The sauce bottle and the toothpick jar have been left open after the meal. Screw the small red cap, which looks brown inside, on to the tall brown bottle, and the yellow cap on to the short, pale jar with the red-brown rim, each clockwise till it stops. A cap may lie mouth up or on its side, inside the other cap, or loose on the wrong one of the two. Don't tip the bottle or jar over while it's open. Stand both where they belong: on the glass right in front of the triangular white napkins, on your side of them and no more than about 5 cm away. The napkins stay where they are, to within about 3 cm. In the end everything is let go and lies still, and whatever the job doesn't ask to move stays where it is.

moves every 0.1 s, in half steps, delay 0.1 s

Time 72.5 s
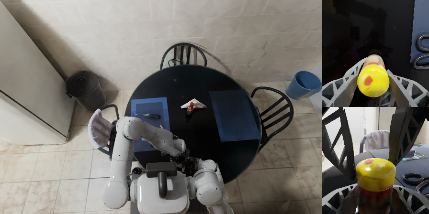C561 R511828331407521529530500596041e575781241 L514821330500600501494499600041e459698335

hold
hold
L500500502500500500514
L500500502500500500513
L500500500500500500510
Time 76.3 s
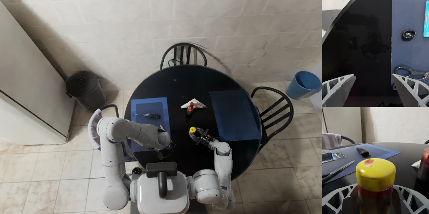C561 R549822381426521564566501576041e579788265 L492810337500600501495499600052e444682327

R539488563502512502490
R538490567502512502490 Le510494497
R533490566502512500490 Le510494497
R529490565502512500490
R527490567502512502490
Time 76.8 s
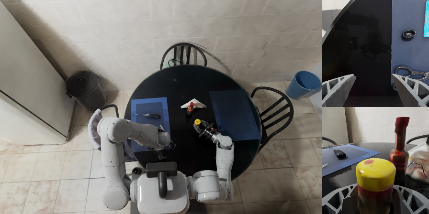C561 R559821396434522572574501568041e580788277 L492810337500600501495499600052e445681326

R525490567502510502490
R520490570502510500490
R518490574502512500490
R514490571502512502490
R505498566502510502490
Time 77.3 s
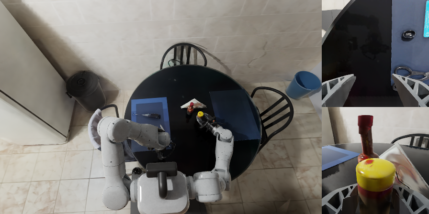C561 R566821413442522579581501559041e578787289 L492810337500600501495499600053e445681326

R498504561502510502490
R495504551502508502490
R494502541502506502490
R495498525
R494504513502504502490
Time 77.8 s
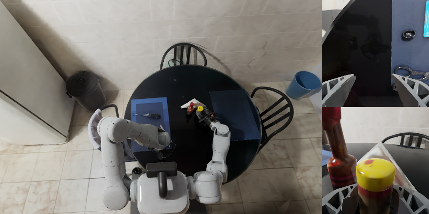C561 R567823425449522583585501553041e575785300 L492810337500600501495499600053e445681326

R497512506502506500490
R495514505502506500490
R494512503502506502490
R494510503
R496506503500504502490
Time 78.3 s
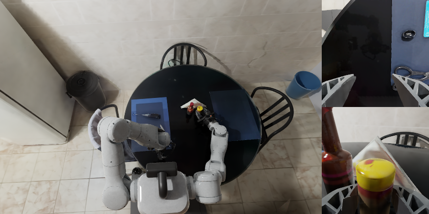C561 R567827426453521586588500548041e573786300 L492810337500600501495499600053e445681326

R496502503
R494502501
R496504503
R498506502
R496506501
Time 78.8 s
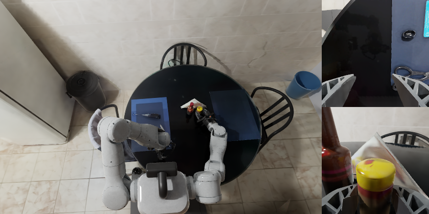C561 R567828427454520587589500546041e572786301 L492810337500600501495499600053e445681326

R496504499
R495504497
R495504497
R495504497
R496504499
R496504499
R496504499
R496504499498498500519
R496504499498498500519
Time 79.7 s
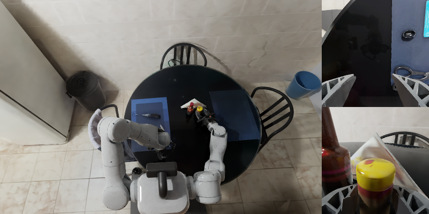C561 R567829427454520587589501546043e572786301 L492810337500600501495499600053e445681326

R498500500500500500513
R498494502
R498494502
R500496502
hold
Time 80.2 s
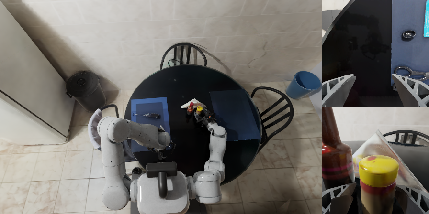C561 R566829426454521586588501547057e573786300 L492810337500600501495499600053e445681326

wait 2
R508496487
R515492474
R528492454
R531490445
R524494458
R519478463
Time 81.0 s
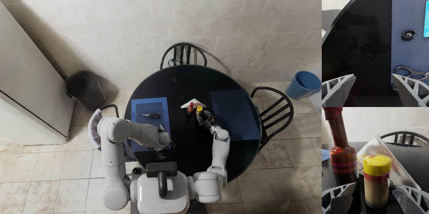C561 R570827418454521587589501547057e575788292 L492810337500600501495499600053e445681326

R521460461
R523460462
R516472470
R508488483
R503498494
